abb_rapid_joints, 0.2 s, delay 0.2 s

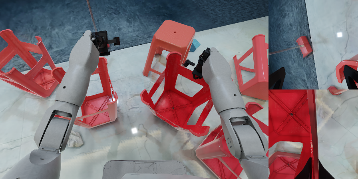R joints -29 -17 10 61 71 -35 86, 672 -344 436, 3 -3 -100, 81 -58 4, 5. L joints 33 20 -19 -72 -57 12 57, 812 238 587, 66 -11 -74, -75 -9 -65, 89. Torso joints -595. Base. Camera 161 60 1169, 50 0 -87, 0 -100 0
T_ROB_R: MoveAbsJ [-29.0,-17.3,9.5,61.2,70.6,-35.2,86.4], vmax, fine, tool0;
T_ROB_R: g_MoveTo 5.2;
T_ROB_L: MoveAbsJ [33.1,19.5,-19.0,-72.3,-57.1,12.1,56.6], vmax, fine, tool0;
T_ROB_L: g_MoveTo 89.1;
Set_torso [-595.1];
Set_base [0.0,0.0,0.0];

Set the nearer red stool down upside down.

T_ROB_R: MoveAbsJ [-29.1,-17.7,9.5,60.6,69.3,-35.3,90.7], vmax, fine, tool0;
T_ROB_R: g_MoveTo 0.0;
T_ROB_L: g_MoveTo 90.0;
Set_base [-0.1,-0.1,0.0];
